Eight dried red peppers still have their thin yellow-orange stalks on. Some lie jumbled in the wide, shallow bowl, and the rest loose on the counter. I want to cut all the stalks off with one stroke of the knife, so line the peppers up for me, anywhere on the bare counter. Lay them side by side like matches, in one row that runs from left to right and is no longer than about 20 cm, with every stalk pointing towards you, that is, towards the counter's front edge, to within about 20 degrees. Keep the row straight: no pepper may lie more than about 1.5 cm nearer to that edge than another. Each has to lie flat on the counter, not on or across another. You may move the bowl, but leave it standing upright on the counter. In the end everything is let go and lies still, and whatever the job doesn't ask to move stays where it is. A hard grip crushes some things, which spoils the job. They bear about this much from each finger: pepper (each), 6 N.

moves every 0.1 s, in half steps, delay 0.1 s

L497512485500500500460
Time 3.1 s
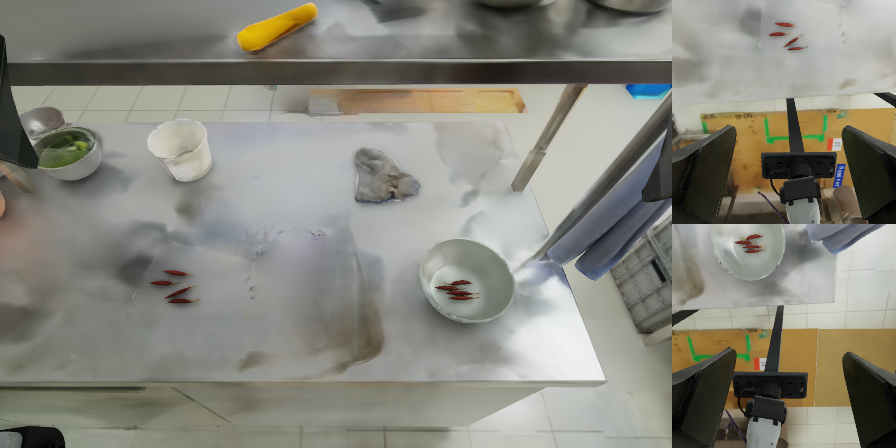C555 R581568304504588546599502488087 L411566319505588547600498492087

L496526469500500500460
L491558425500500500460
L484574390506500501472
L480596386510498502479
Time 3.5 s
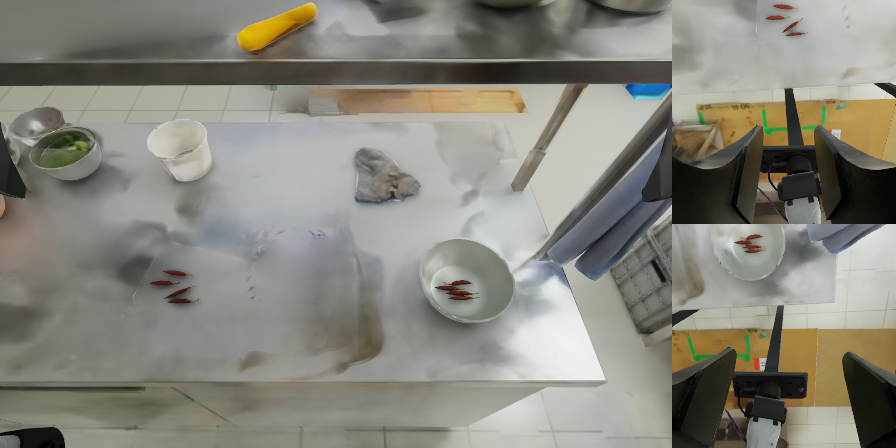C555 R581568304504588546599502488087 L410575312505591541600497494035

L483608405514498501493
L489622465506480499500
L489628514498460498500
L489628573489426496500
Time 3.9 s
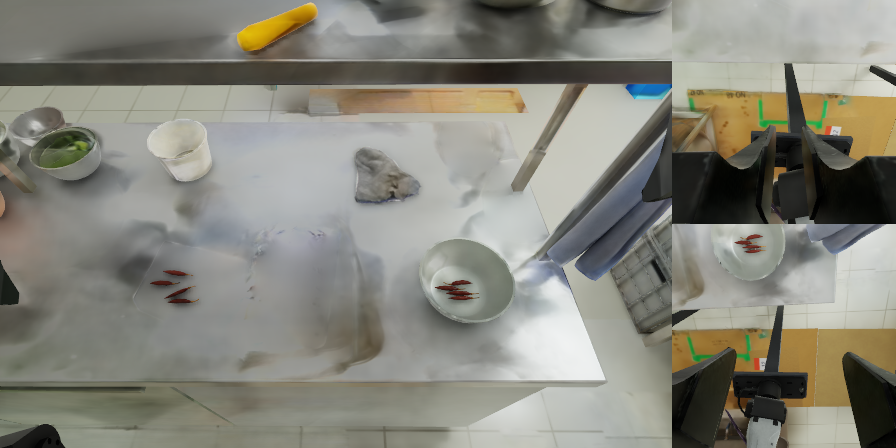C555 R581568304504588546599502488087 L408595294502592540600498502021

L486630607483394494500
L486634638480370490500
L486636650482354488500
L489634655489348483500
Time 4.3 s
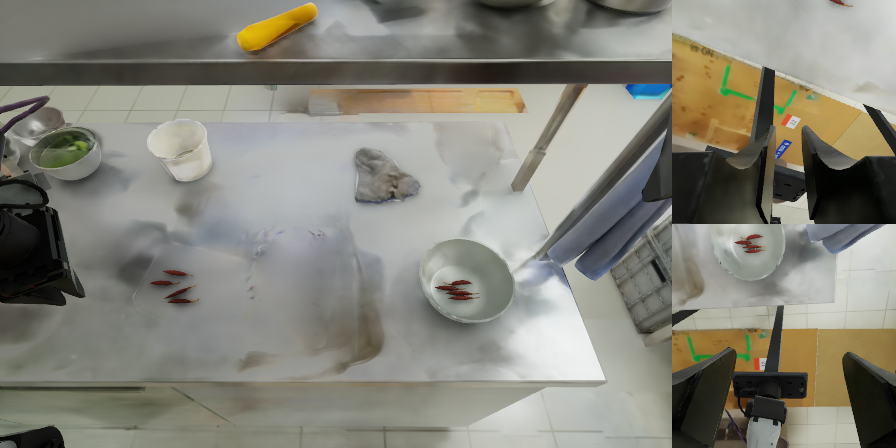C555 R581568304504588546599502488087 L408619307493598519589498545021

L491624665495346483500
L495620656504360480500
L494622638504374478500
L495616593506404481500
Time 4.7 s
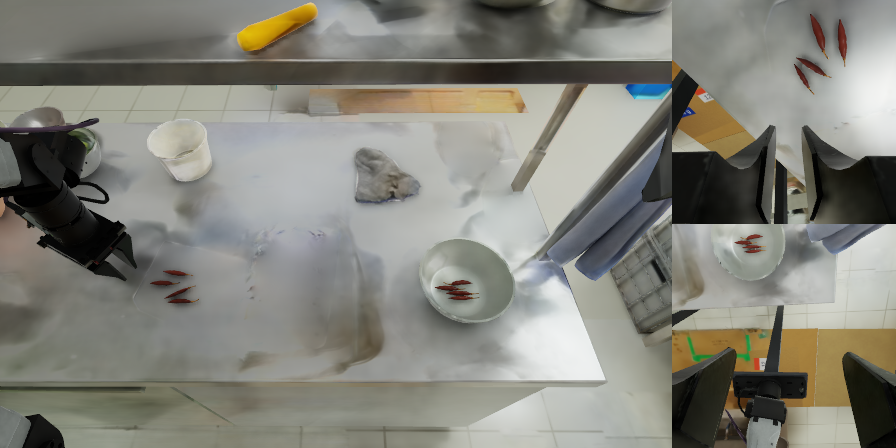C555 R581568304504588546599502488087 L407643328493600504540500591021

L498610569507432485500
L501578543508458489500
L502556529508476491500
L503528517506486493500
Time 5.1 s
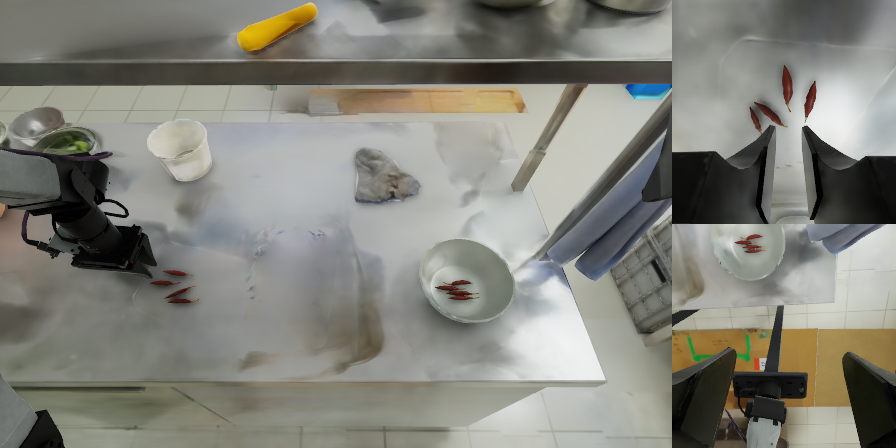C555 R581568304504588546599502488087 L406660338496600504509497600021

L502516502501490494500
L504512493497494493500
L505512485493494493500
L504512482491496494500
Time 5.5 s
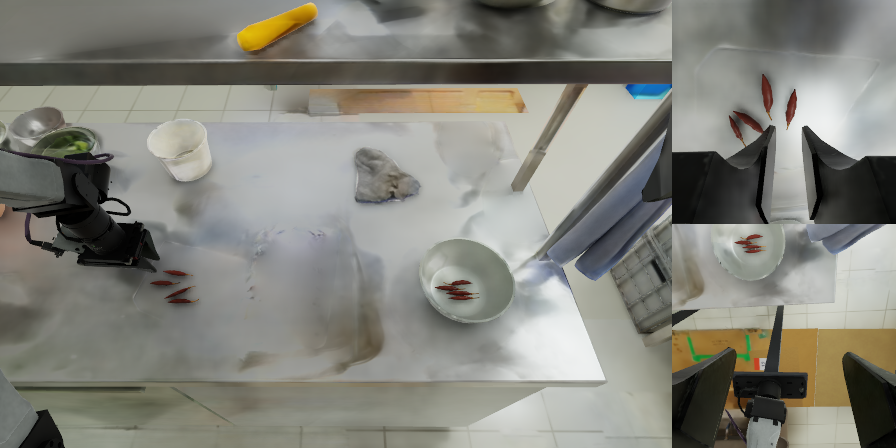C555 R581568304504588546599502488087 L406661341496600509506492599021

L504512480491496494500
L504512480491496494500
L503506484493496494500
L503504486495498497500
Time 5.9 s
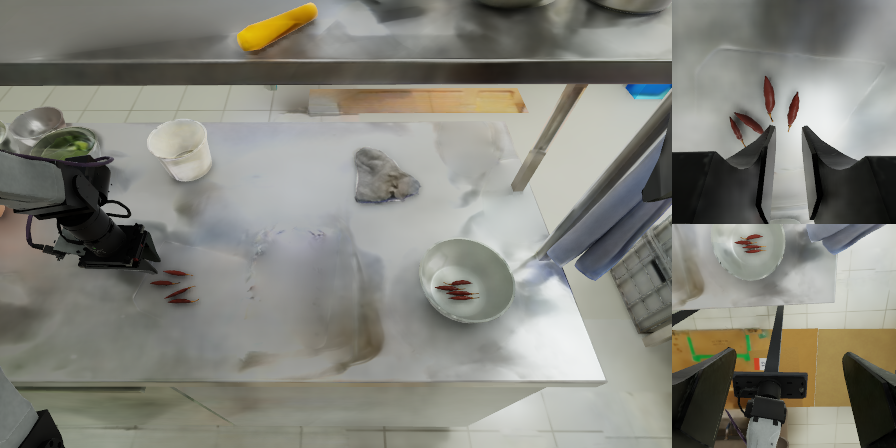C555 R581568304504588546599502488087 L406663341497600508505493600021

L505502487
L503502486
L502502488
L502500492
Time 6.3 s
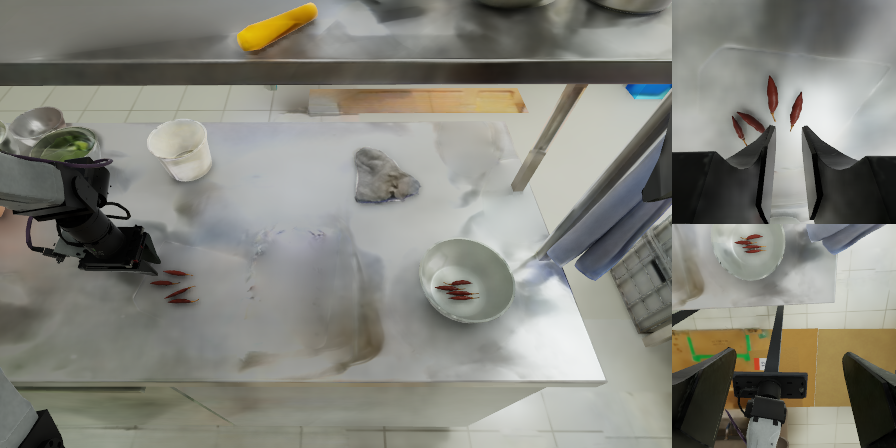C555 R581568304504588546599502488087 L406663340498600506504494600021

L501500496
hold
hold
hold
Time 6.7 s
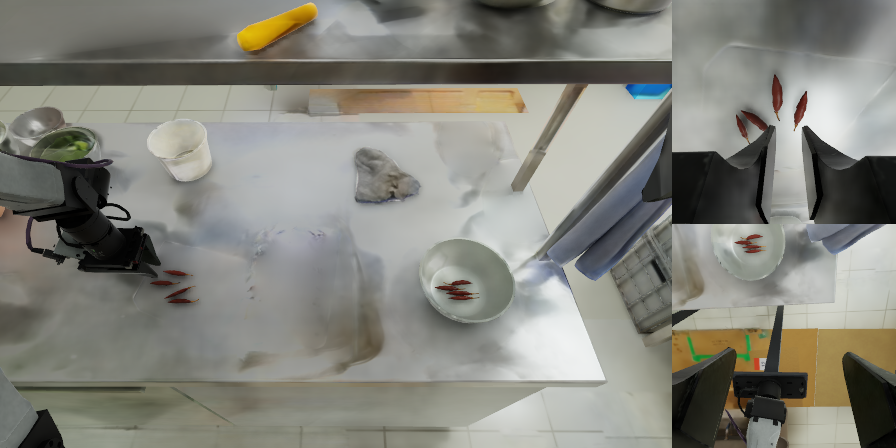C555 R581568304504588546599502488087 L407663339499600505504495600021

hold
L495500497
L489502492498502500500
L484508491
L480512490496504499500
L484514491496506499500
L491516494496506499500
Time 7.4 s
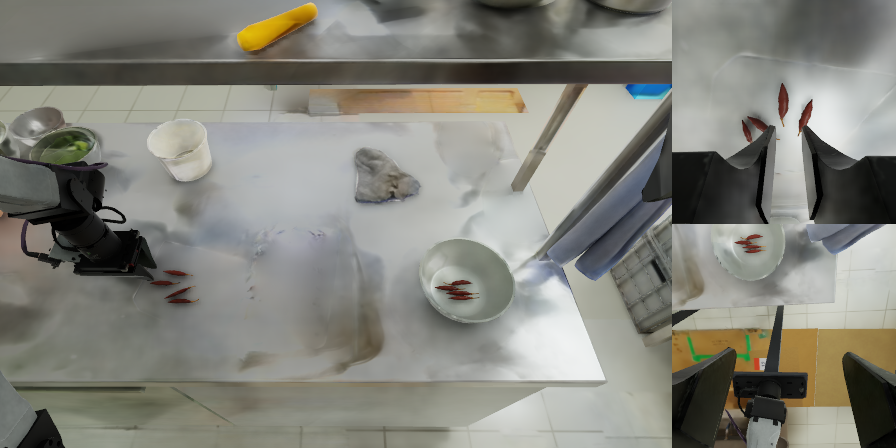C555 R581568304504588546599502488087 L404664337499600503502497600021

L496514499498506500500
L497514504498506500500
L497512505
L496510509500506500500
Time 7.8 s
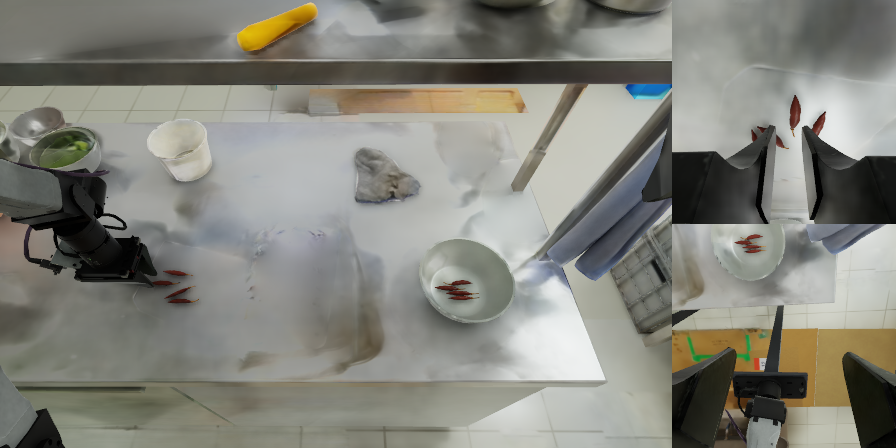C555 R581568304504588546599502488087 L404667335500600500503500600021

L495504515
L494500517504504501500
L494494521506504501500
L493492523506504501500
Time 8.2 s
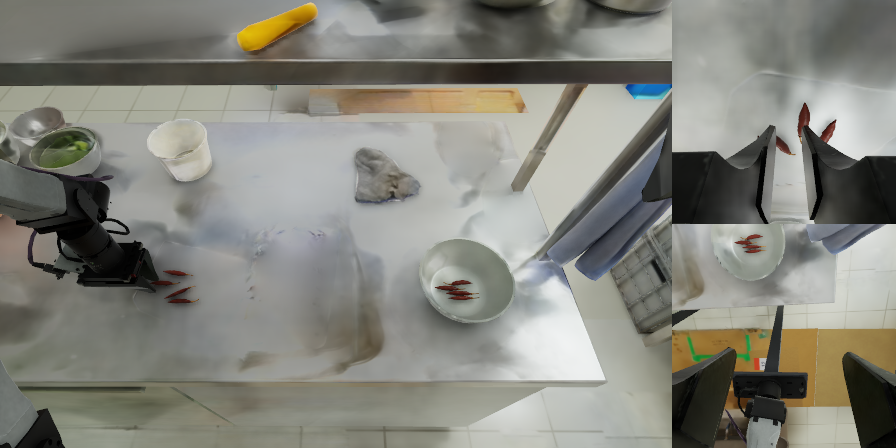C555 R581568304504588546599502488087 L404669334500600497503503600021

L493492523506504501500
L493492523506504501500
L494494517506504501500
L496498507
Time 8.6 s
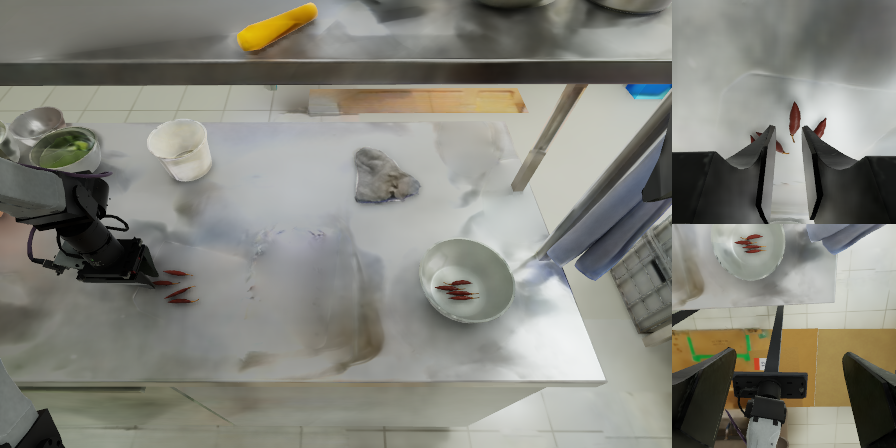C555 R581568304504588546599502488087 L404669336500600499504501600021

hold
hold
hold
hold
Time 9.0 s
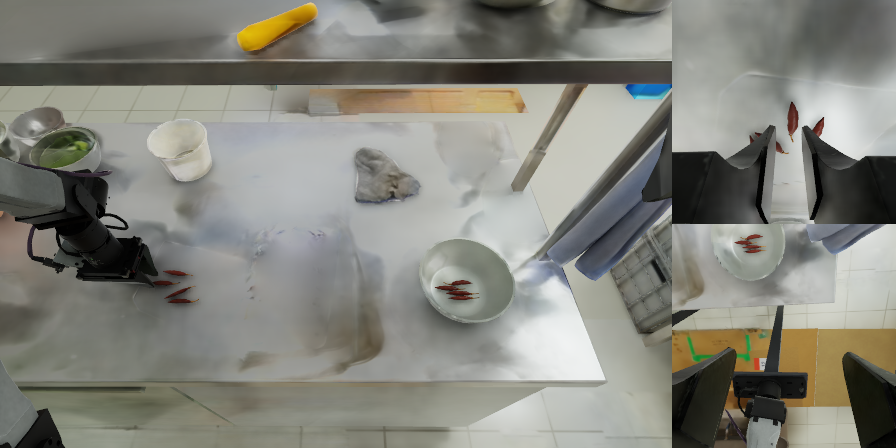C555 R581568304504588546599502488087 L404668336500600499505501600021

hold
hold
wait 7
L500502502
L500506502498500500500
